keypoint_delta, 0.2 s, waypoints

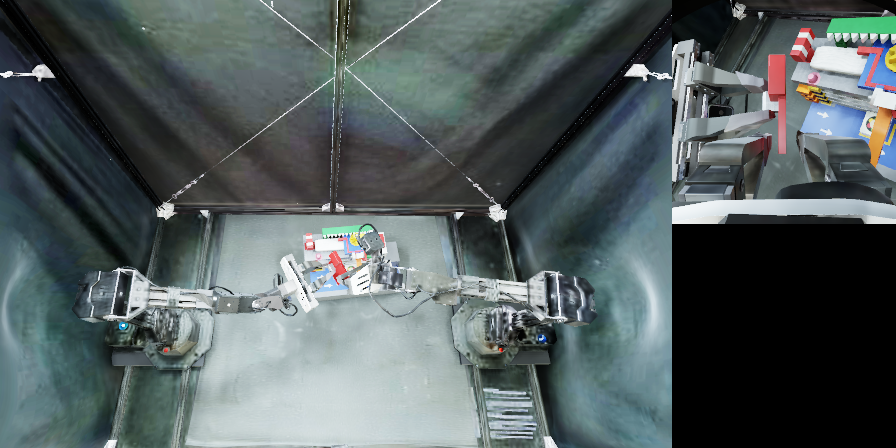R 50 975 315, -67 69 28, 72 50 48, 21. L 11 969 337, 82 27 51, 50 12 -86, 20. Camera 1219, 3 90 43, 100 -3 0

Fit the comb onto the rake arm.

R500500500503503502496499498 L500500500490498516510502483
